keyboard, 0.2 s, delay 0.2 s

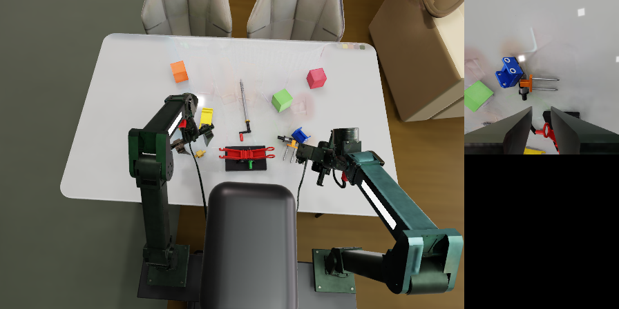R 271 798 279, -16 91 39, -28 34 -90, 21. L -139 895 347, 13 97 -22, -88 1 -48, 68. Camera 949, -1 94 34, 100 1 0

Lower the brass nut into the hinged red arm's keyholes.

L> f7 s1
